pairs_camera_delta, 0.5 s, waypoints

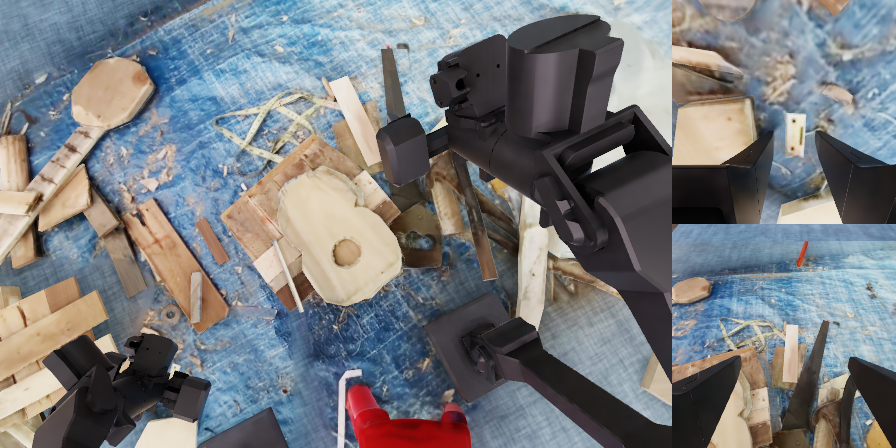R 107 -141 427, -35 -54 77, 89 -44 11, 86. L -304 281 662, 0 19 98, 96 26 -5, 34. Camera 719, 0 -19 -98

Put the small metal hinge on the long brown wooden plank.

R: position x=+0 y=+0 z=+0 rotation rx=+0.1 ry=+0.0 rz=+0.0 | L: position x=+0 y=+0 z=+0 rotation rx=-0.1 ry=+0.1 rz=-0.1
